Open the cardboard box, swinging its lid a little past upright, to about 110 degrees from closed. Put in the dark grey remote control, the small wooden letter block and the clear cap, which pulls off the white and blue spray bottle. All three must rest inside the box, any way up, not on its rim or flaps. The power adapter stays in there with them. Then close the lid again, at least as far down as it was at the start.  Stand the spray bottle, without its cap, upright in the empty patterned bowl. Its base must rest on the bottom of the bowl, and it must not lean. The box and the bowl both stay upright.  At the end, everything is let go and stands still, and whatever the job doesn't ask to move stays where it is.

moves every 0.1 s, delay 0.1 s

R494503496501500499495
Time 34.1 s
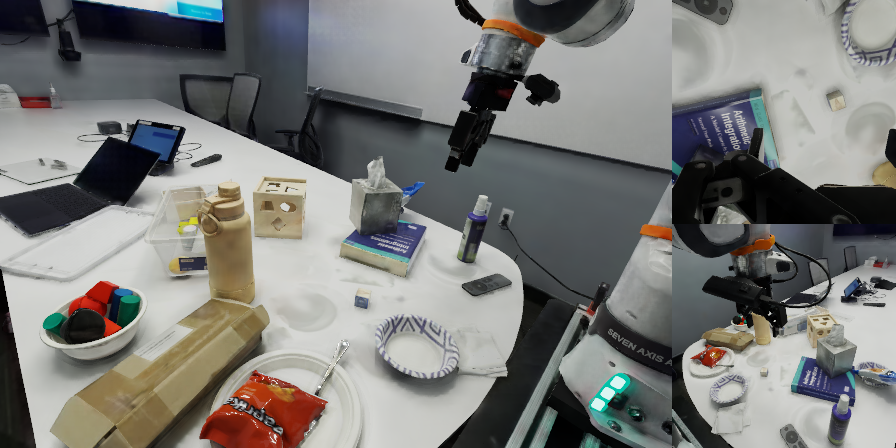C527 R565542402485599500440491420088e647449312

R487506491501499499495
R473512481503498498486
R460517473505498497490
R447524465506498497479
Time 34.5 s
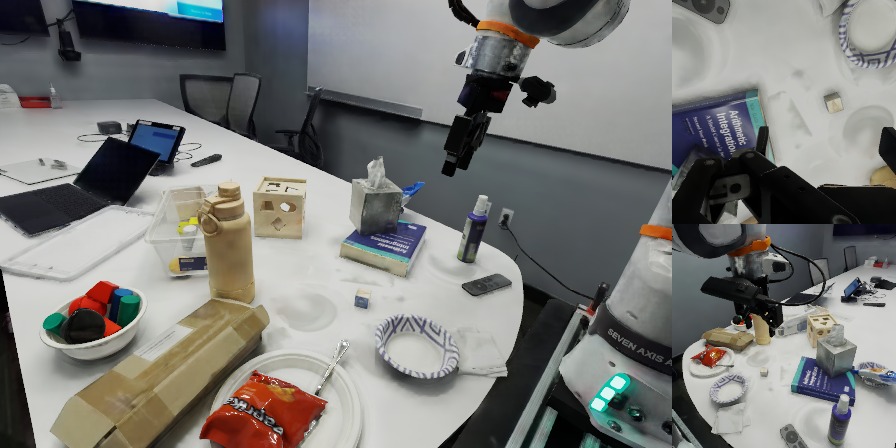C527 R558545397489599503442496418071e645448314

R439528459507498496487
R434531457507498496475
R432533456507498495485
R431533456507497495473
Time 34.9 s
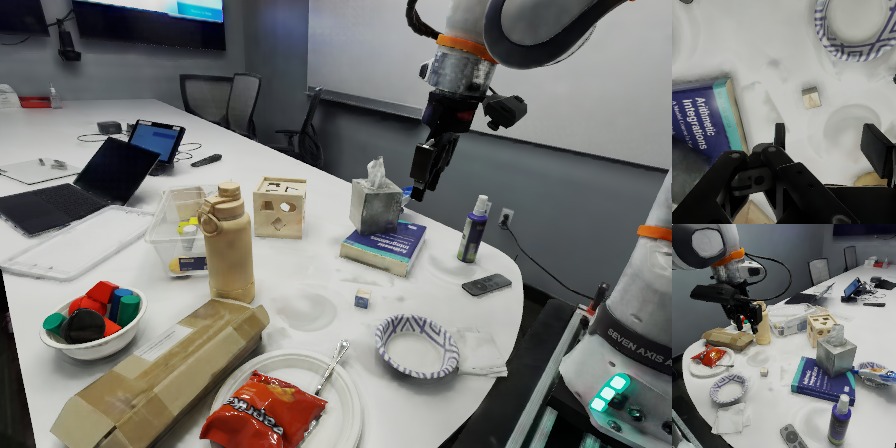C527 R542552385493599511445505417049e638445317

R429532456506497495482
R427533458507497497474
R427534459508497499480
R430537460508498502482
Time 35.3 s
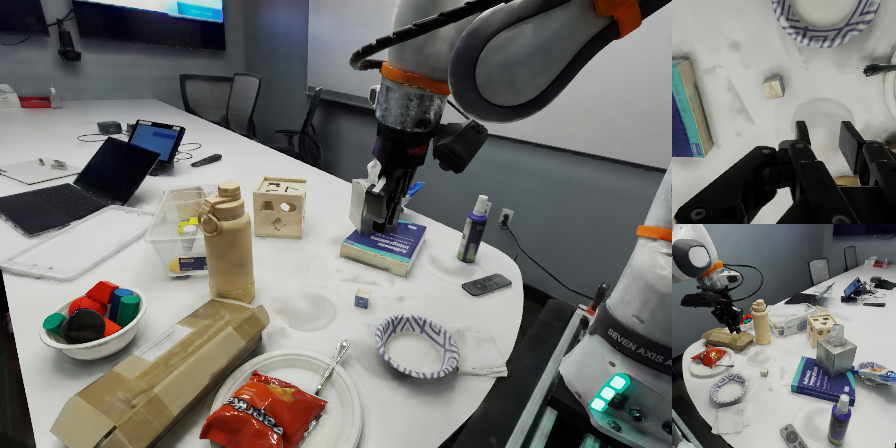C527 R521563369496598521449516415019e621441324

R433539462508498505491
R439540466508499509481
R443540468507499511489
R450538470506500513491
